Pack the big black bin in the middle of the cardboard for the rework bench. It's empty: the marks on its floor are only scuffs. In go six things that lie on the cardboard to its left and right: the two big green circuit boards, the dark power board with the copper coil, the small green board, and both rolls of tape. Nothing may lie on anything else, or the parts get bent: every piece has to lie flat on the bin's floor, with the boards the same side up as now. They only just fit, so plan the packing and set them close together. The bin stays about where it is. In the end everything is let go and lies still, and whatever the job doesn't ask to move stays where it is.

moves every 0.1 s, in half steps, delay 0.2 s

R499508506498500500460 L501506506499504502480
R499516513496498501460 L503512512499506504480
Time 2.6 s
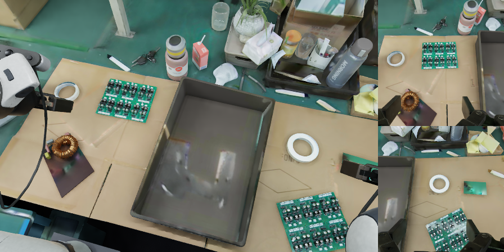C563 R592643295512588546597500474088e537597154 L416645338513587547597499475088e395599187

R499538531492498500460 L509530531496516509480
R499558548490496500476 L516544550495526515500
R496586573482492500492 L523568579491540523500
R495610592478490501500 L527586598488548529500
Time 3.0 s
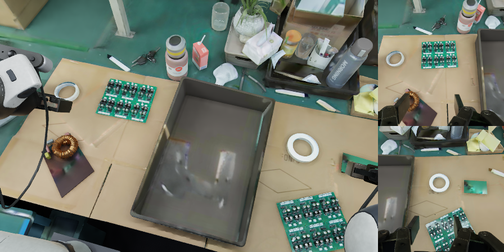C563 R592646297512589544597500475047e539593158 L417647340513588546596501471068e394595191

R495626608472488504500 L529598614485556532500
R495634618470488505500 L530602627483560535500
R498634624468488505500 L529602633483562533500
R500630630468488505500 L528602637483562533500
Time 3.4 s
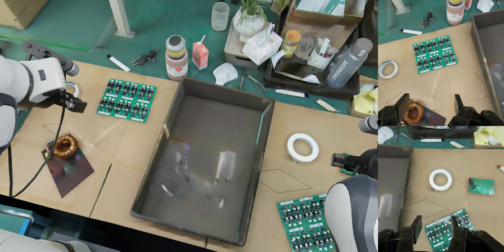C563 R592664308510593536598498479047e545581174 L422661351512592538585510448068e393583209

R500630631468488505500 L526602638483564533500
R500630633470488505500 L524602638485564532500
R500632633471488507500 L526600638485566530500
R500632633473488506500 L529600639484566526500
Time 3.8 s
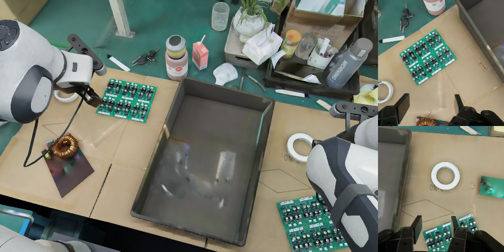C563 R591684323506597522599497485047e555571204 L427676366510596527563515424068e398572238

R500630631473488508500 L532600638485564522500
R498628630475488508500 L534602638484564518500
R496622614477490507500 L536604635483564516500
R494616596481492508500 L535606633481566517500
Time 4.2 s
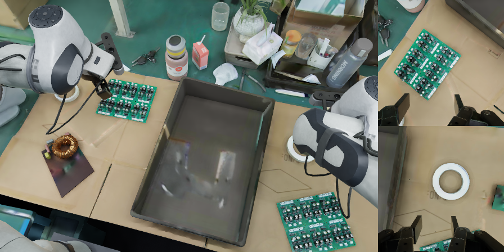C563 R592703338504600509600497491047e563573235 L431691383505598517533514407068e409572266

R493598567487494507500 L536606627478564513500
R494584545491496506500 L539604622478562511500
R494560528495498505500 L534602609481554507500
R492542520 L527602596484546504500
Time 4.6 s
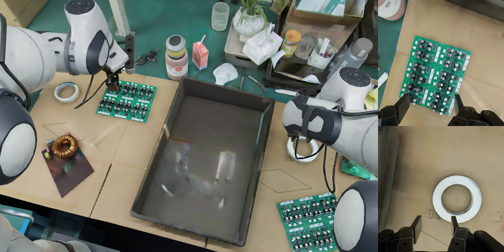C563 R592721348502600500600498495047e567582255 L436706399501600507500507400068e422581288

R492528518 L518594568488530501500
R492520516 L512586544491518498500
R492510516 L510568524495508497500
R492504516 L508550517497504495500
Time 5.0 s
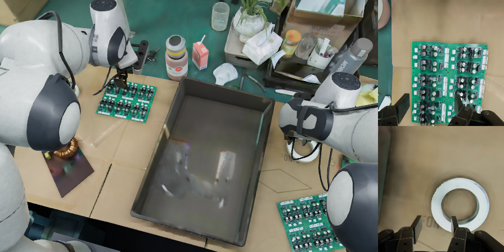C563 R592728348501600499600499495047e568586261 L438722409498600501482501402068e427593303

R493500516 L508534515499504494500
R493496516 L508524517501504494500
R495498514 L506514517503502495500
R494498512 L506508517503502495500
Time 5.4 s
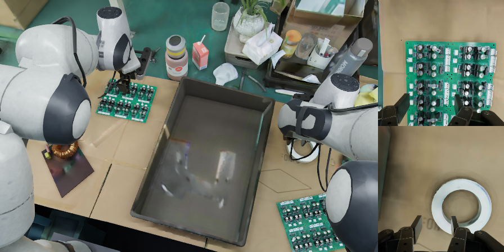C563 R592728349501600499600499495047e568587261 L438729409497600499481498402068e428598308

R494500510 L508504517503502495500
R494500508 L508502515
R496500507 L508502515
R496500507 L508502515
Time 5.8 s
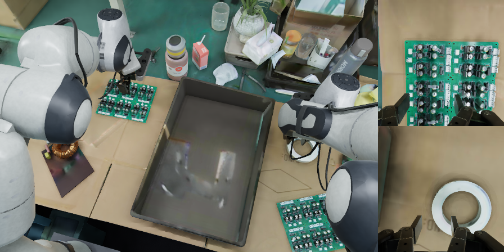C563 R592728350501600499600499495047e568587261 L438729409498600499481499402068e428599308

R496500507 L505502513
R496500507 L505502513
R496500507 L505502511
R496500507 L505502511
R497500505 L505502511
L502502510
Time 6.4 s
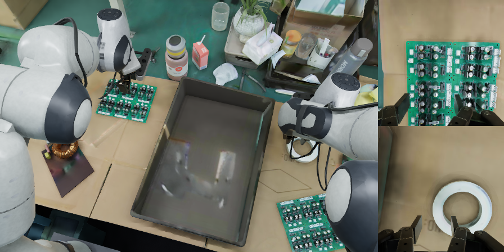C563 R591728350500600500600500495047e568587262 L439729410498600500481499402068e428599308

L502502508
L502502508
L501502506
L501502504
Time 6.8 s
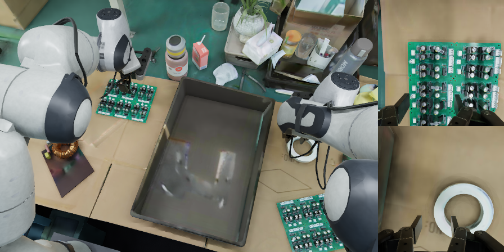C563 R591729351500600500600500495047e568587262 L439729410499600500480500402068e428599309

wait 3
R502506500 L503508505
R502516500 L502516510
R502532501 L502532510
R503546503 L502544510
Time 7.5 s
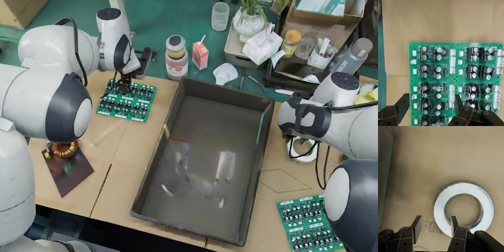C563 R591729350500600499600500495047e568587263 L439730411500600500480500402068e428600310

R503552505 L501546506
R506554509 L501544504
R504548509 L500534502
R504540507 L500524500
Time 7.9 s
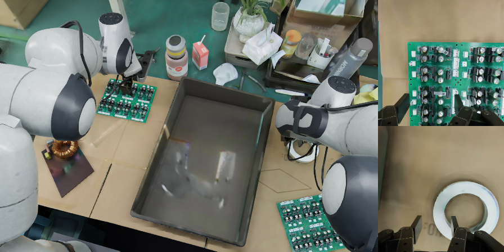C563 R591735350499600498600501495047e569590265 L439737412500600500480500402068e429603312

R504530507 L500512500
R504524507
R502514508
R502508508
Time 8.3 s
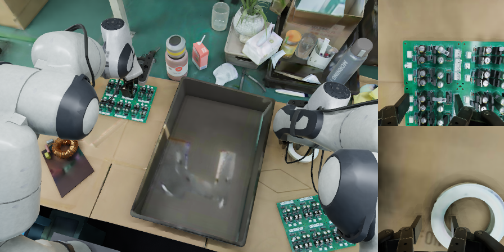C563 R591740350499600498600500495047e569593268 L439740412499600500480500402068e429605313

R502504508 L500498500500500500460
R501502506 L500498500500500500460
R501502506504500499460 L500498498500500500460
R501504504504500499460 L500500498500500500460
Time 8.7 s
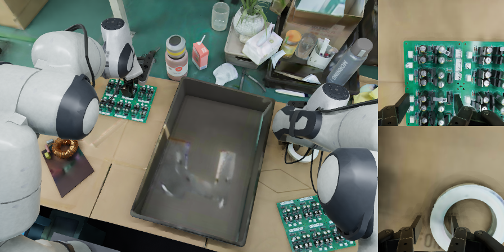C563 R591741350500600498600500495047e570593269 L439740412500600500480500402052e429605313

R500504502504500499460 L500500498498500500460
R500504502504500499471 L500500498498500500460
R500504500502500500479 L500490498498500500460
R500504500502500500479 L499480496
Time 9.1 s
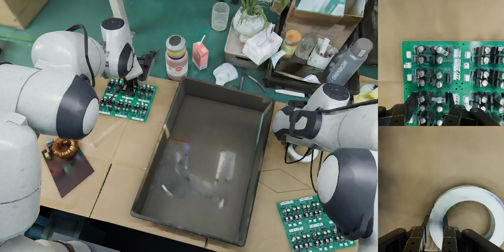C563 R591741350500600499600500495022e570593269 L439740412500600500480500402048e429605313

R500504500502500500479 L499458496
L499436496
R500494500 L502398481
R500484498 L502366463
R500462498 L511348440
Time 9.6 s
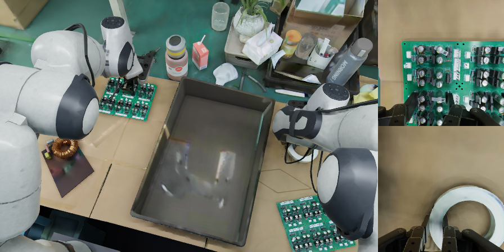C563 R591741350500600499600500495022e570593269 L440737414500600501480501402048e428603312

R500440498 L516344420
R492402494 L516364410497500505490
R485372487 L513386407497498507490
R465356473 L502416419496498509490
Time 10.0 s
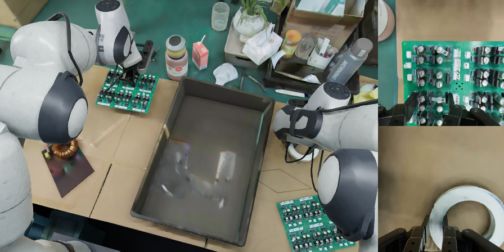C563 R592738352500600500600500495022e569591266 L445718411504600501479502402048e427595305

R446352463 L492440432496496509490
R440372454 L484460448496496511490
R441394448 L479474462498496511490
R454426451 L478478466498496511490
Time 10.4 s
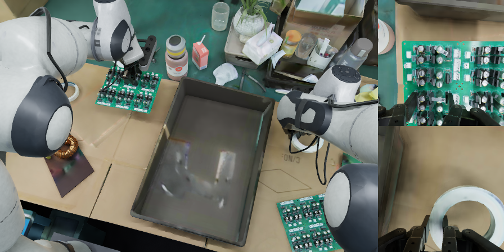C563 R587719352499600501600501496022e566584258 L448710404505600501479502402048e426588298

R469450456 L479478470498498511490
R483470463 L479476472498498511490
R493484469 L480476474498498511490
R496488472 L480476474498498511490
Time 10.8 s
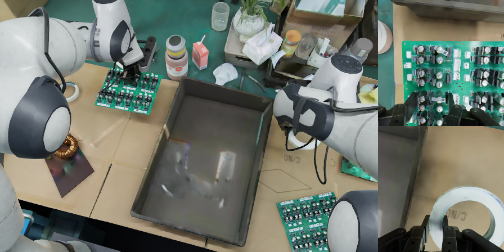C563 R581710350499600501600501497022e563579251 L448710403504600500479501402048e425588298

R496488474 L480476474498498511490
R496488476 L480476474498496511490
R497486478 L480476474498496511490
R497486478 L484476475500498508490
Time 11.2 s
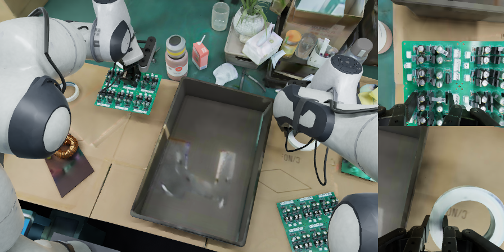C563 R581710349499600501600501497022e563579250 L447710403503600500479501402048e425588297

R497486478 L486478477499498506490
R497486478 L486482477499498506490
R497486478 L487482478499498506490
R497486478 L487484478499498506490
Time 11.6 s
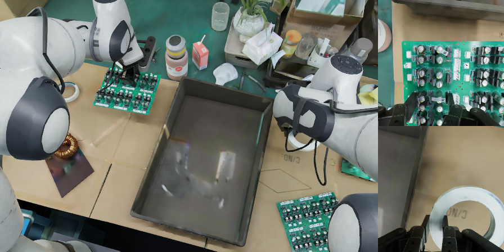C563 R581710349499600500600501496022e563578250 L447709403503600500479501402048e425587297

R500488482 L487484480499498506490
R503492487 L487482480499498506490
R506496492 L488482482499498506490
R507500494 L488482482499498506490
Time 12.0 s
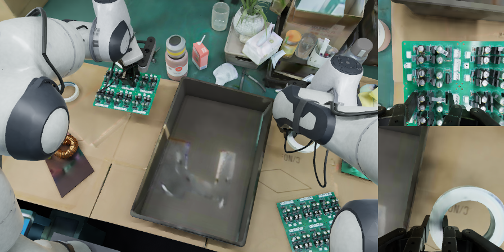C563 R580709347498600500600502495022e563578248 L447709402503600500479501402048e425587297

R505500497 L488482482499498506490
R506500499 L488482482499498506490
R506500499 L488482482499498506490
R506500499 L490484482
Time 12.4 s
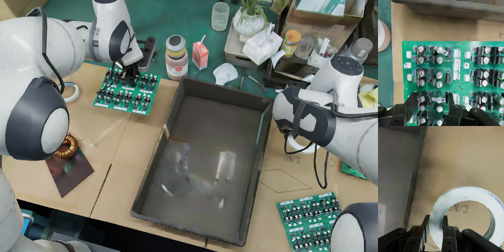C563 R580709346499600500600501495022e563577247 L447709402502600500480501402048e425587296

R506500499 L492488485
R506500501 L496494491
R506498501 L497500495
R504498501 L498502499
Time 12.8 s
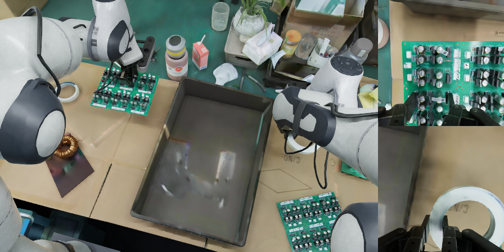C563 R580709346499600500600501495022e563577247 L446707400501600500480500402048e425585295

R504498501
R504498501
R504498501
hold
hold
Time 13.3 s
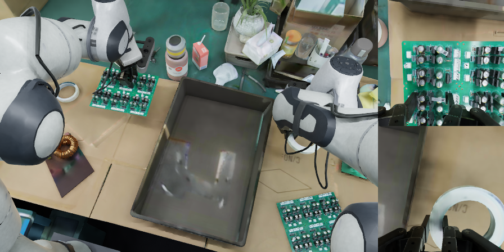C563 R580709346500600500600500495022e563577247 L445707400500600500480500402048e425585294

hold
hold
hold
L504500493
L511500485
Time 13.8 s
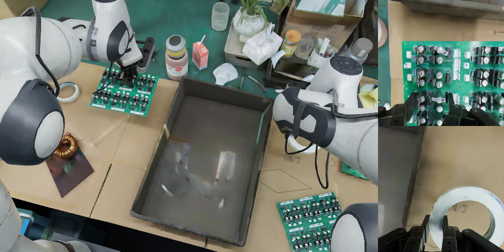C563 R581709346500600500600500495022e563577247 L445707400500600500480500402048e425585294

L527496459
L543492437
L564486403500502500490
L580482378
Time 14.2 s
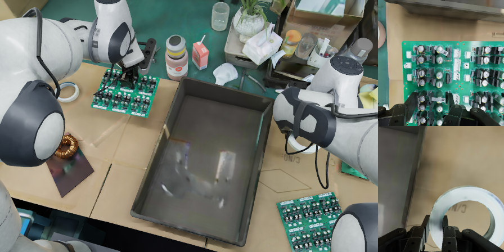C563 R581709346500600500600500495022e563577247 L448707397499600499481499402048e425584292

L592480359503504497490
L598480350505506495490
L597484346505506495490
L593488345505504495490
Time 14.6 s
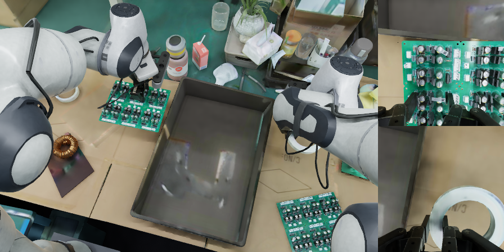C563 R581709346500600500600500495022e563577247 L461705379498600497479497402048e425579282

L592492349505504497490
L592496351505504497490
L595496354505504497490
L596496356505504495490
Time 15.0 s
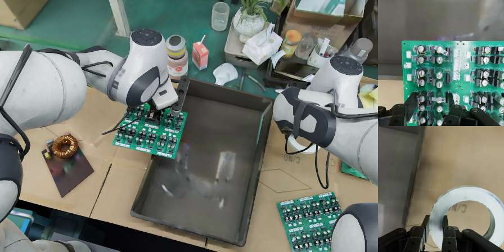C563 R581709346500600500600500495022e563577247 L476705355498600497477497403048e423574271

L596496358507502494490
L595496361507502494490
L589502370505502495490
L585506379505504495490
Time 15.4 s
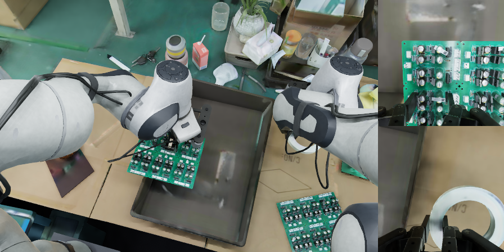C563 R581709346500600500600500495022e563577247 L491705332498600498476497403048e422572263

L561534410505502495490
L541558437503500493490
L515578466503500495490
L499594488
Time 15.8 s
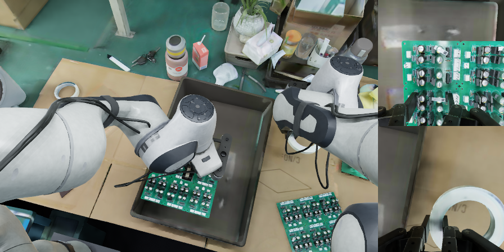C563 R581709346500600500600500495022e563577247 L501708314498600499474499403048e423571260

L493596497
L491594498
L492582500
L492572502
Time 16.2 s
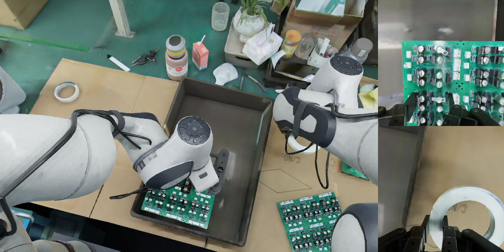C563 R581709346500600500600500495022e563577247 L498720310498600500473499404048e427573262

L497560507
L502552508
L506546507
L508542506
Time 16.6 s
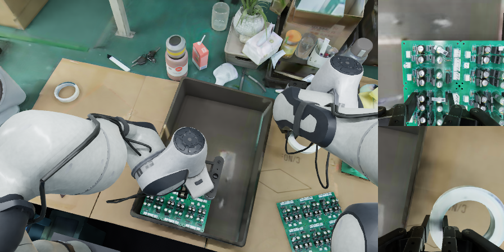C563 R581708346500600500600500495022e563577247 L496728310498600500474499403048e431575266

L508532506
L508524506
L508518506
L510516508
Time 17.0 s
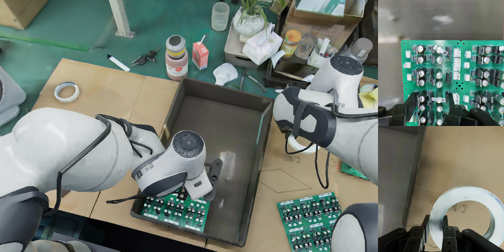C563 R581708346500600500600500495022e563577247 L496731310498600500474499403048e434576268

L510514508
L510514506
L508512506
L508510508
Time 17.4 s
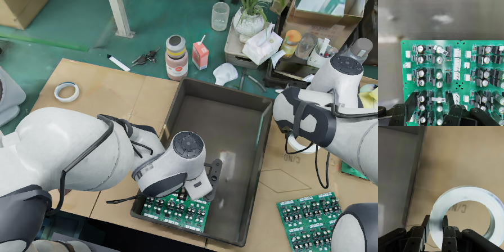C563 R581708346500600500600500495022e563577247 L496732310498600500474499403048e434576269

L508508508
L508508508
L508508508
L508508508
L508508508
L508508506
L507506504
L507504503
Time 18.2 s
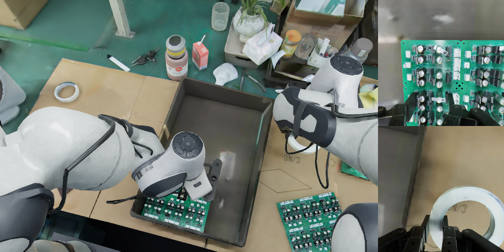C563 R581708346500600500600500495022e563577247 L496733310499600500474500403048e435576269

L507500503
L507498503
L507498504
L507498504
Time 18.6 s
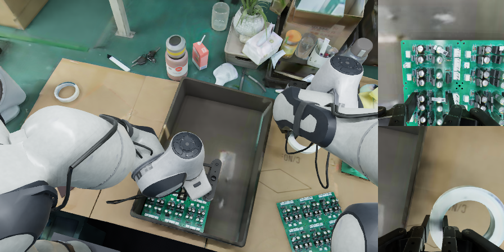C563 R581708346500600500600500495022e563577247 L496733310499600500474500403048e435577270

L507498504
L509498502
L509498502
L507498503
L505500503
L505500503
L504500501
L504500501
L504500501
L504500501
L504500501
L504500501
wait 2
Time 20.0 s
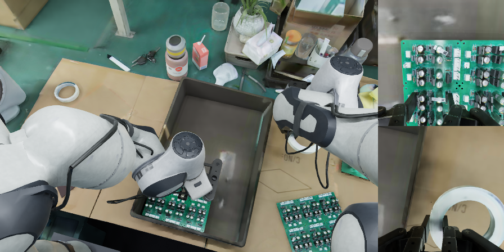C563 R581709346500600500600500495022e563577247 L497733310500600500474500403048e435577270

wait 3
L498504500
L498508500
L499518502
L501526504
L501526504
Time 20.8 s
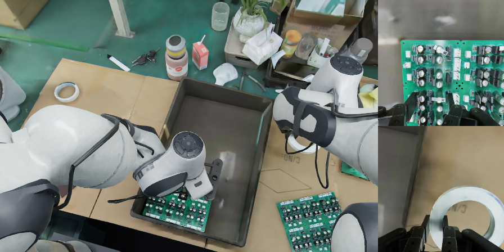C563 R581709346500600500600500495022e563577247 L497734311499600500474500403048e436577271

L501524504
L501518504
L501512504
L499508504
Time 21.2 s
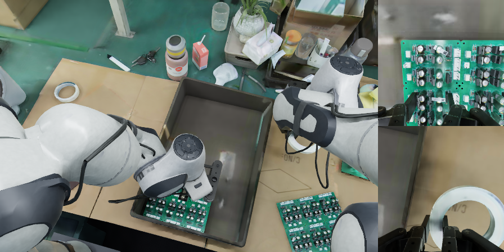C563 R581709346500600500600500495022e563577247 L497738310499600499474499404048e438579273

L499508504
L499508504
L499508504
L497508505
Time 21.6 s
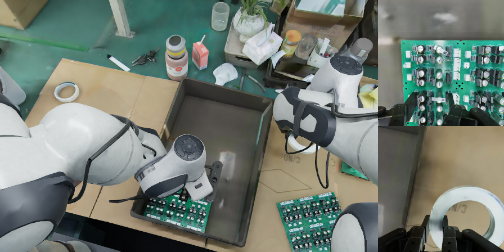C563 R581709346500600500600500495022e563577247 L497738310499600499474499403048e439579273

L497508505
L497506505502500500518
L497504505502502500518
L497504505500500500518
L497502503500500500514
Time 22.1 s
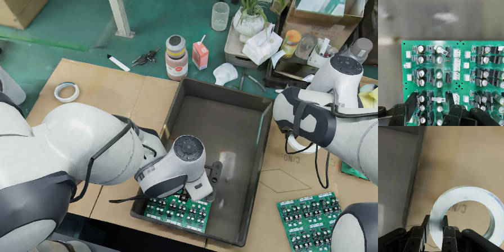C563 R581709346500600500600500495022e563577247 L497739311500600500474500403052e439580274

L496492499
L493484497
L493466497
L491446496
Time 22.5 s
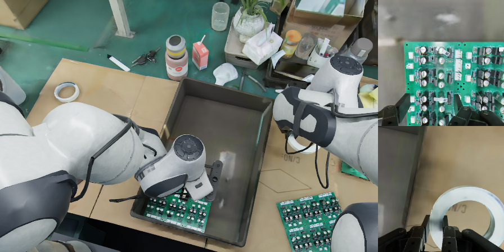C563 R581709346500600500600500495022e563577247 L498738311500600500474500403066e439579274

L493414497
L497384497
L494356493
L489340488
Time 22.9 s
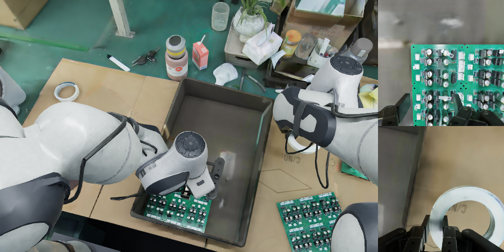C563 R581709346500600500600500495022e563577247 L499732313500600501474501403066e435577270

R489498496 L458360489496484499522
R480496492 L430386490496468499522
R449490483 L392432496495446497521
R421484471 L366470499493430497509
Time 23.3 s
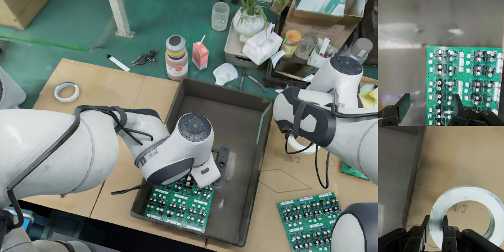C563 R580709346500600500600500495022e562577247 L499712316499600503479502402079e424572261

R380478454 L350494498493420497500
R353472434 L345502497493416497500
R333472418500500500490 L350502498495414495500
R327474409 L356498499497414495500
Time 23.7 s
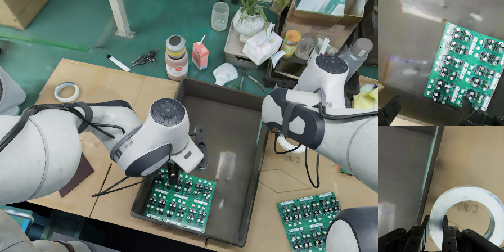C563 R567708346499600499600501496022e559576245 L480710321498600502516502401088e415570254

R330480406 L361496502498412492500
R334488407 L363496503500412492500
R353502415 L366498505500414492500
R367514424504502499490 L366500505500414492500
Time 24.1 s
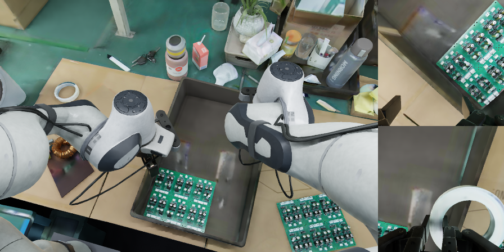C563 R539706336500600498600500498022e554574239 L459711326497600500556502417088e410569249

R413546442 L368500506501414494500
R451572456 L368500508503414493500
R493588469 L370502508503414495500
R516598480 L368502508503416495500
